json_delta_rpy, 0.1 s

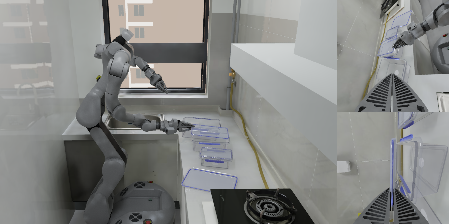R 467 86 144, 99 11 -9, -10 7 -99, 5. L 281 341 330, 62 -49 -61, -73 -7 -69, 0. Base. Camera 260 -1877 978, 2 94 -34, 100 -2 0

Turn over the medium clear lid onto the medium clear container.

{"right": {"position": {"x": 0.2, "y": -2.0, "z": -2.1}, "rotation": {"roll": -0.9, "pitch": 0.0, "yaw": -0.1}, "grip": 0.00}}
